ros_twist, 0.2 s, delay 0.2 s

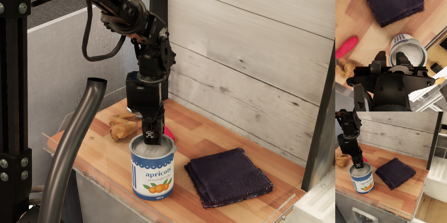R 271 107 81, 1 -1 -100, -73 -69 0, 18. Camera -148 -392 549, 56 62 -55, 75 -67 0

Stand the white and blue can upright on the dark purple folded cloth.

twist: {linear: {x: 0.012, y: 0.004, z: 0.066}, angular: {x: -0.01, y: 0.03, z: 0.00}}
gripper: {position: 0.000}
